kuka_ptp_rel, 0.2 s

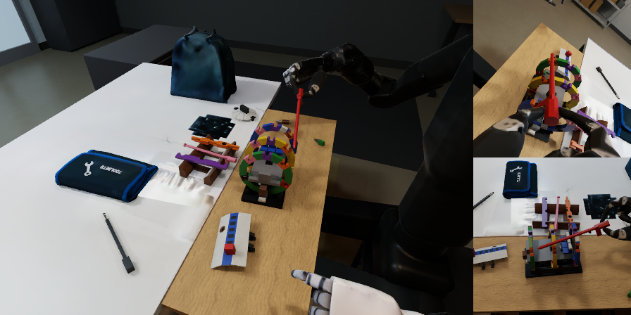R joints -30 -35 10 -24 1 17 34, 401 -87 231, -1 83 -55, 81 33 49, 14, tips 9 94 175, 10 130 186, -6 89 119, -24 94 123, -44 99 121. L joints 24 24 27 -34 28 -3 -2, 299 365 146, 79 -36 -49, 61 39 69, 23, tips -13 103 175, -12 150 179, 3 103 116, 23 104 115, 41 111 118. Camera 312 608 570, 28 -72 -63, -93 -36 0

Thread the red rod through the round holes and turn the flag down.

R: PTP_REL {A1 -3.33, A2 -2.83, A3 0.56, A4 3.87, A5 4.60, A6 2.31, A7 5.80}
R: GRIP(0.0)
L: PTP_REL {A1 -0.09, A2 0.09, A3 -0.06, A4 -0.29, A5 0.04, A6 0.36, A7 -0.23}
L: GRIP(27.9)
